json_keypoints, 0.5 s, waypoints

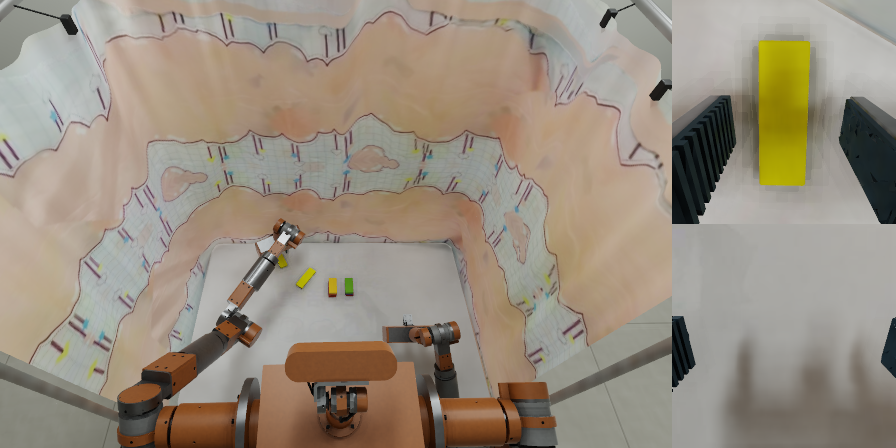R 326 -224 87, 38 0 -93, 0 -100 0, 87. L 650 200 44, 24 12 -96, 45 -89 0, 48. Camera -118 19 1336, 57 -2 -82, -2 -100 1
{"right": {"points": [280.1, -224.2, 197.8, 325.6, -170.1, 87.1, 325.7, -277.1, 86.6]}, "left": {"points": [621.9, 185.8, 160.1, 665.8, 169.4, 44.4, 634.9, 230.1, 44.2]}}

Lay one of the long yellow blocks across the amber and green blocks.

{"right": {"points": [280.1, -224.2, 197.8, 325.6, -169.7, 87.1, 325.7, -277.5, 86.6]}, "left": {"points": [620.3, 185.6, 134.8, 661.0, 174.7, 19.1, 636.4, 223.5, 18.8]}}
